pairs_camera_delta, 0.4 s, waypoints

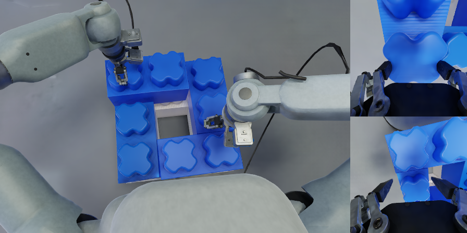R 163 40 825, 0 25 97, -100 0 0, 100. L -181 -156 885, 0 25 97, 13 96 -24, 91. Camera 1205, 0 -25 -97

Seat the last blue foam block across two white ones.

R: position x=+0 y=+0 z=+0 grip=+1 | L: position x=+7 y=+7 z=+6 rotation rx=+0.3 ry=+0.7 rz=+0.1 grip=-31
